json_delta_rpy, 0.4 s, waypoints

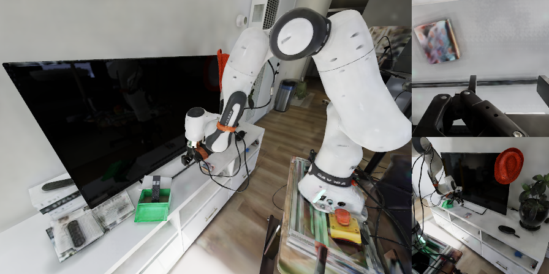R 566 75 107, 16 -13 -98, 29 95 -8, 74. Camera 199 598 678, 41 -74 -53, -86 -50 3

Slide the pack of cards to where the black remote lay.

{"arm": {"position": {"x": -34.2, "y": -97.0, "z": -48.3}, "rotation": {"roll": 7.0, "pitch": 9.0, "yaw": 13.9}, "grip": 0.97}}
